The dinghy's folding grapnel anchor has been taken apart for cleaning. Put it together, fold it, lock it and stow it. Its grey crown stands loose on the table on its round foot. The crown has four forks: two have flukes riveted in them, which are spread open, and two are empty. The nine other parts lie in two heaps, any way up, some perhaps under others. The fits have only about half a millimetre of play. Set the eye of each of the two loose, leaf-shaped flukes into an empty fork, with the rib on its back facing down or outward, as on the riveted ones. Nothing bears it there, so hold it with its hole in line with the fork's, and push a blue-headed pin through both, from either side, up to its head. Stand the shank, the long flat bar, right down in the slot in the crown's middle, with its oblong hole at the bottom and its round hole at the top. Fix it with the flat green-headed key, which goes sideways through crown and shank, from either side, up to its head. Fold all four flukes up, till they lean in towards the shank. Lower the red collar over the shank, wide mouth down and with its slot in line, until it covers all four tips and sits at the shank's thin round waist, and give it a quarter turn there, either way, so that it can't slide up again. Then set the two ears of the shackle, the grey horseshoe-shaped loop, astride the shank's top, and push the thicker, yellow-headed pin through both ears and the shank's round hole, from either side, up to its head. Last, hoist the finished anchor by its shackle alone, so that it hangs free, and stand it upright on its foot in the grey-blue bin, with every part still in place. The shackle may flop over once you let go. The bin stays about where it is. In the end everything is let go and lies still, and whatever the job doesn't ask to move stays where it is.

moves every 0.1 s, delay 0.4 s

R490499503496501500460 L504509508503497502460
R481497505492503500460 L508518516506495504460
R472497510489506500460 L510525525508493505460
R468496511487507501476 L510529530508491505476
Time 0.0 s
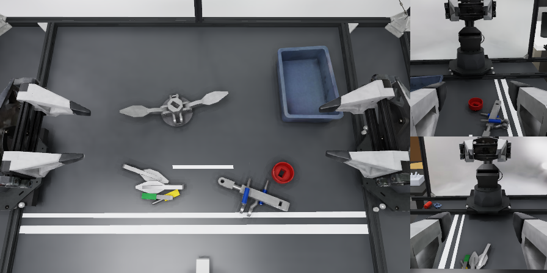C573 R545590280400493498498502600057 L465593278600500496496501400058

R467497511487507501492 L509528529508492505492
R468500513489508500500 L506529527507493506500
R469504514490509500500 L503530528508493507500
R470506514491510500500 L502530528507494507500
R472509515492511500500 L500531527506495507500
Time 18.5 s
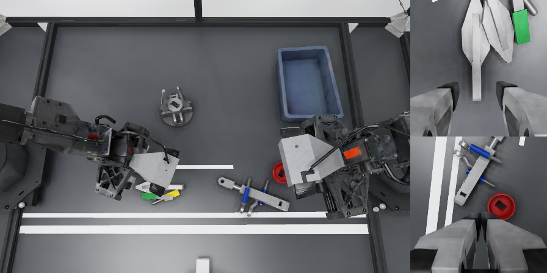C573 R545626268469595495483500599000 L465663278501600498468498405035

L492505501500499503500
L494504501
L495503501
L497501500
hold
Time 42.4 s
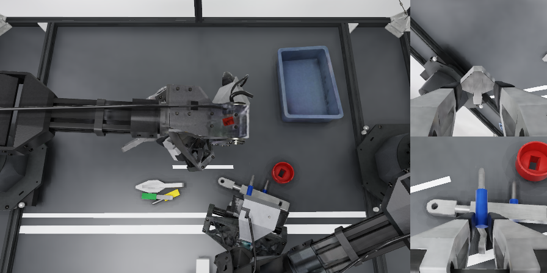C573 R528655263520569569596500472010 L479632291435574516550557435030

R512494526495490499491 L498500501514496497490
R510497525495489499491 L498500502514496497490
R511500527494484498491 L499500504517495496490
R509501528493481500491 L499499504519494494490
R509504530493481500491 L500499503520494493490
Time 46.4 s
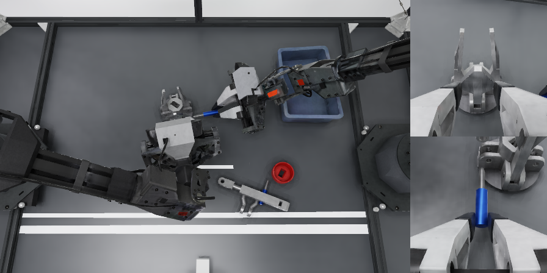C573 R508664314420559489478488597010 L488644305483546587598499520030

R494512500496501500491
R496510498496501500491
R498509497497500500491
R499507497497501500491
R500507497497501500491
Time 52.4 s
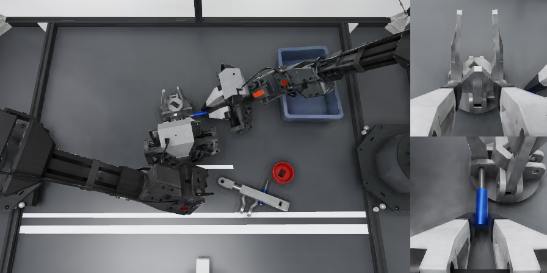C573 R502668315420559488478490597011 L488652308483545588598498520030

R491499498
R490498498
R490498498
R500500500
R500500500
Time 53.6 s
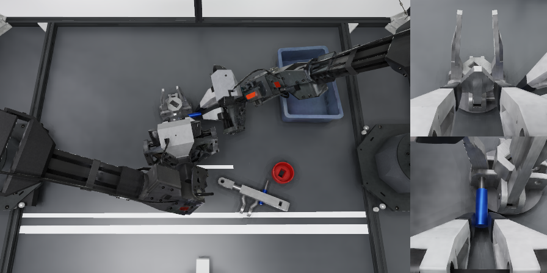C573 R498669314420559488478490597011 L487651308483544588598499520030

R496496500502500499500
R495498500
R494497499
R492497498
R491497498
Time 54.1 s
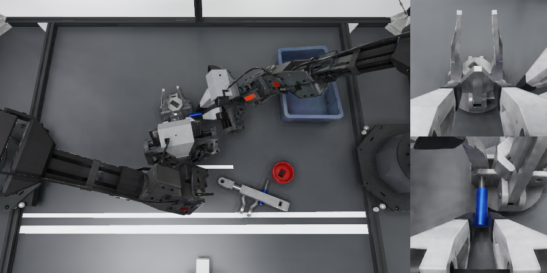C573 R499668314425565490478490597011 L488651308483544588598498520030

R490497498
R490497498
R491497498
R492497498
R494497498
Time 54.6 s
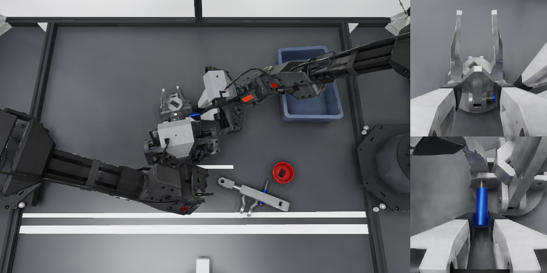C573 R497669314425565490478490597011 L488651308483544588598498520030

R495496498
R496495499
R496496499
R496497499
R496496498
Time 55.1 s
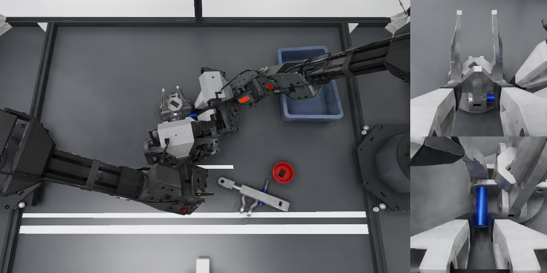C573 R495669314425565490478490597011 L488651308483544588598499520030

R497496499
R497496499
R498496499
R498497499
R498497499500499500514
R497496499
R499498500
R503501503500501499492
R504501504500501499491
R503500504500501500494
R503501503
R502500501
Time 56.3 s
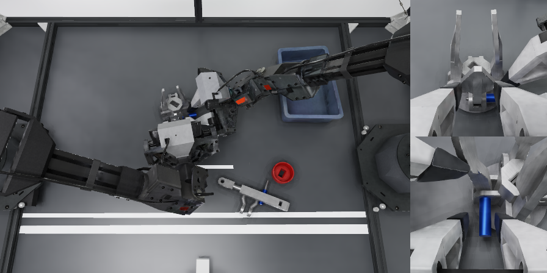C573 R494668313425565489478490597022 L488651308483544588598499520030

R502500500
hold
hold
hold
R503498501
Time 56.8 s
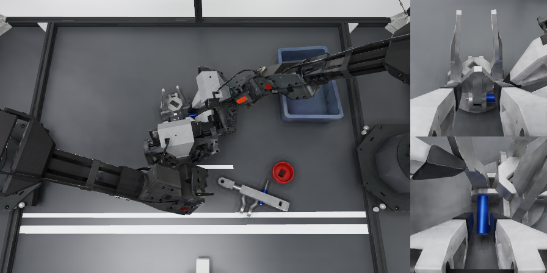C573 R494668313425565490478490597015 L488651308483544588598499520030

R506496501
R511491502 L499500502496500500490
R515489502 L499499504493500499490
R512491503 L499500503493500499490
R511493502 L498500506491499498490
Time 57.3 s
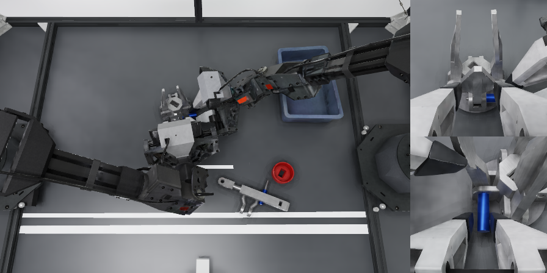C573 R495667313425565490478490597015 L488651308483544588598498520030

R509494500 L498499506489500497490
R509495500 L497500507489500497490
R506498500 L498500505493500498490
R502499500 L498501505492499498490
L498501506489500498490
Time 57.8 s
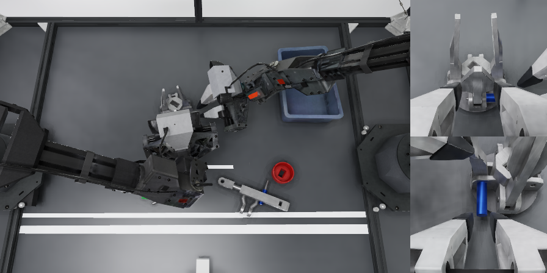C573 R500663314425565490478489597015 L487651310484554583598499520030

L497501507488499498490
L497501507489499497490
R500502499 L497501506490500497490
L498501504493500498490
L498501502497499499490
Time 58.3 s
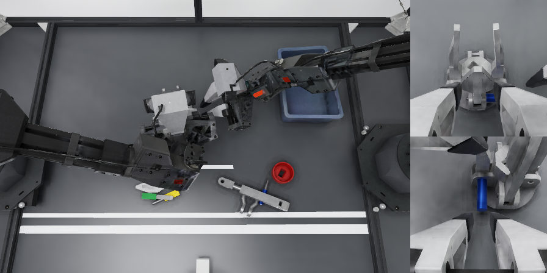C573 R502662315424565490478489597015 L487651312486564576598498520030

hold
hold
hold
hold
hold
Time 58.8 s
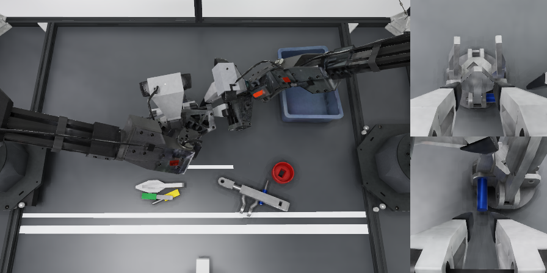C573 R502662315425565490478490597015 L487651313488572569598497520030

hold
L499501501499500500514
L499500501499500500511
L499500501499500500509
L498499501
L498498502
L499498501
L502496499500500500500
L507494495500501498500
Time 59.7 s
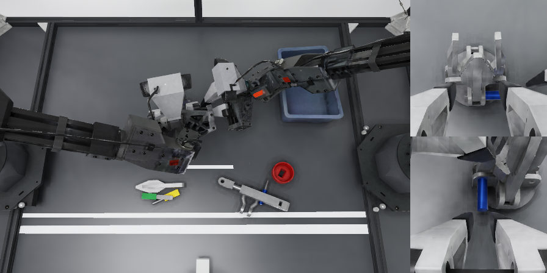C573 R502662315425565490478490597015 L487652313488573568598497520041

L509488493500501497500
L509483491
L508472487500502499500
L507464482499503501500
L504463479495505506500
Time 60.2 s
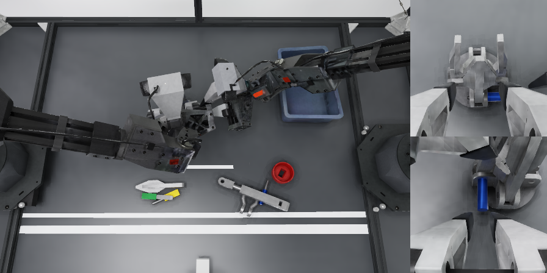C573 R502662315425565490478490597015 L487652313487572568598498520041

L500466480493506511500
L499473481491508513500
L499480480489509513500
L500486480488510512500
L500489480488510512500
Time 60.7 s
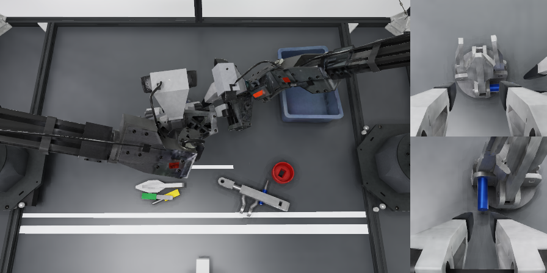C573 R502662315425565490478490597015 L486641308483574565598509515041

L501492480488511511500
L503495478488512510500
L503498479488513510500
L504501478488514510500
L504504479487514510500
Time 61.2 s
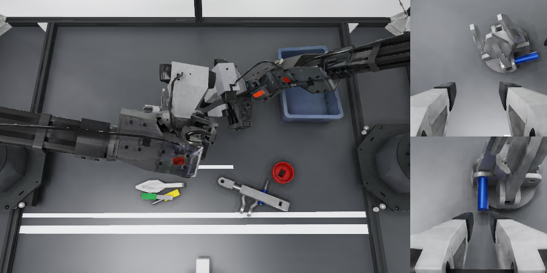C573 R502662315425565490478490597015 L484636302474579555595532499041

L505506478487514510500
L505507479487514510500
L505508478488514509500
L504508479487514509500
L504508478487514509500
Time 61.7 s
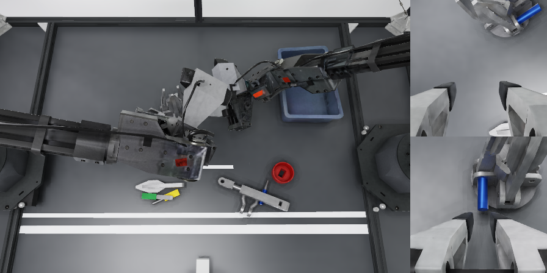C573 R502662315425565490478490597015 L483636295469584545584546472041

L504507478487514508500
L504507478487515508500
L505507478486515507500
L504508478486515507500
L504509478486514507500
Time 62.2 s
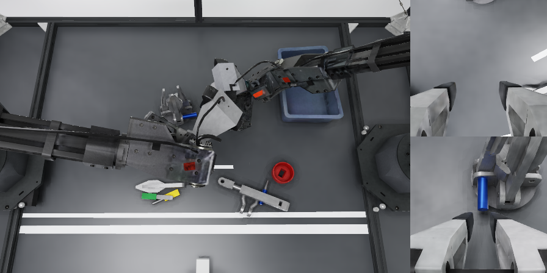C573 R502662315425565490478490597015 L483640287463587533565549442041

L504510478486515507500
L504512478486515506500
L504513477486515506500
L504516477486515505500
L504517477485515505500
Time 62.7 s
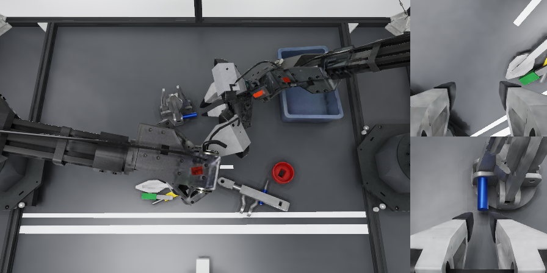C573 R502662315425565490478490597015 L483643280459588524545542421041

L504520478485515505500
L503522478485515505500
L504515483490509502500
L503514485491507501500
L503515486492507501500
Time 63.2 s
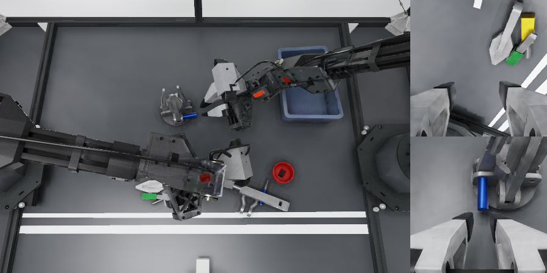C573 R502662315425565490478490597015 L482649273454588515520526406041

L502516485492507502500
L500515487493506502500
L500510489495504501500
L500509490496504501500
L499509491496504501500
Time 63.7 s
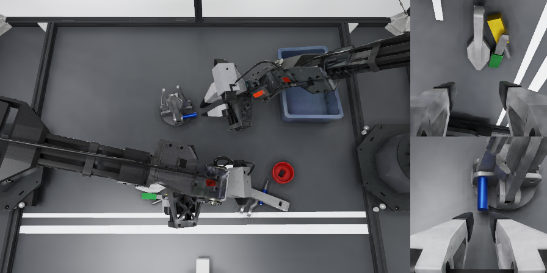C573 R502662315425565490478490597015 L483656267451587507504511401041

L499511490496504501500
L499511490496503501500
L499511490496503502500
L499508491497503501500
L500506492
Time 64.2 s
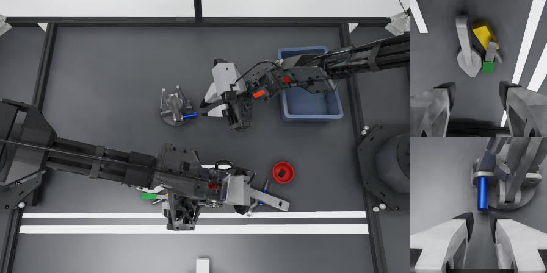C573 R502662315425565490478490597015 L483659266451587505499505400041

L500504493
L500503494
L500503493
L500502496
L500502497
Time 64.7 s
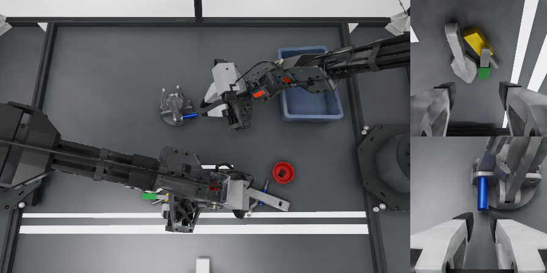C573 R502662315425565490478490597015 L482662265450586504495502400041

hold
hold
hold
hold
hold
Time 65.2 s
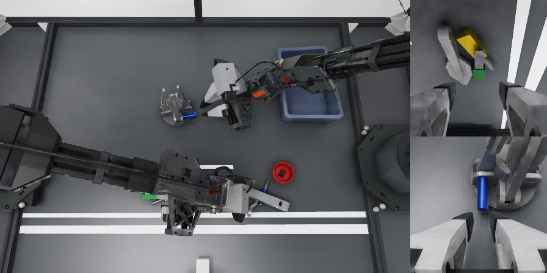C573 R502662315425565490478490597015 L482662263450586504495501400041

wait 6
L499505500500500500482
L498510500500500500482
L495515500499500501490
L495514500
L495513500
L496509501
L497508500
L496508501
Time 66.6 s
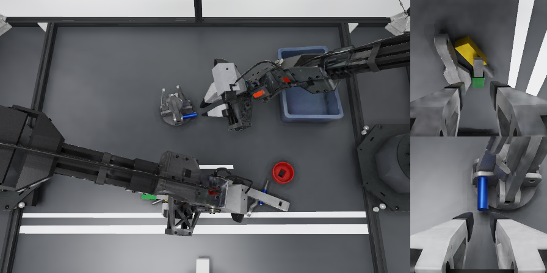C573 R502662315425565490478490597015 L482666263450586503495501400023

L496508501
L496508501
L496508501
L497505501
L498503500
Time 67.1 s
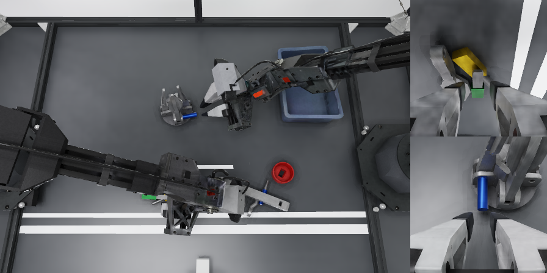C573 R502662315425565490478490597015 L481670263450586503495500400023

L498502500
L498501500
hold
L498501500
hold
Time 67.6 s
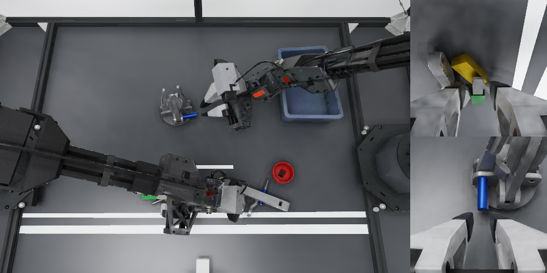C573 R502662315425565490478490597015 L480671263450586503495500400023

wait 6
L501500501500500500478
L501499500500500499478
L500500500500500500485
L500500500500500500485
L500499500500500500485
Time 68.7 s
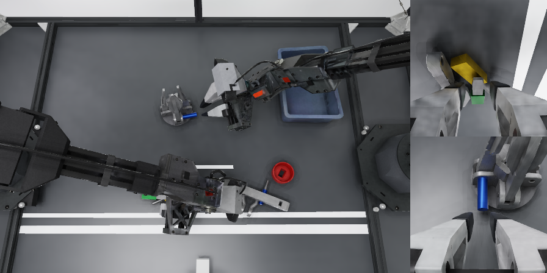C573 R502662315425565490478490597015 L480672263449586503495500400020

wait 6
L500495500
L500491500
L500481500
L502470500
L503465500
L505466499
L505476500
L506485499500500497490
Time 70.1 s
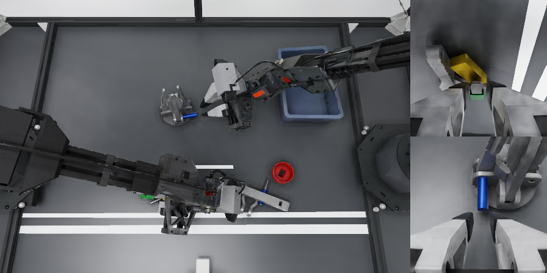C573 R502662315425565490478490597015 L479669263447585503495500400016

L506491499
L506492499500500497490
L505493499
L505493499
L505493499
